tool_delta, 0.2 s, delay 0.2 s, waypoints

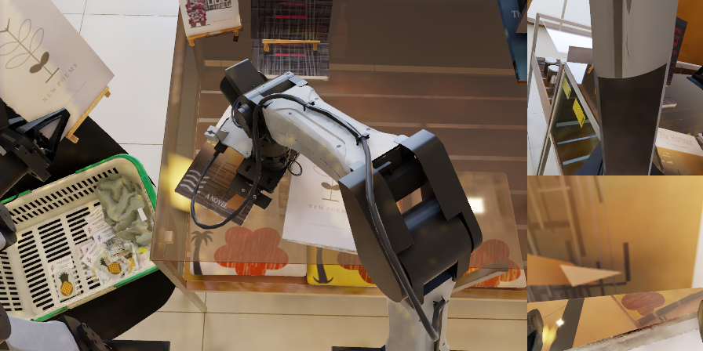R 18 757 304, -1 100 0, 51 0 86, 98. L -299 627 347, 56 10 82, 79 -38 -49, 12. Camera 792, 1 93 37, 100 -1 0

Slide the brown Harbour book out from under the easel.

R493491503499499501494 L501500500501499500493
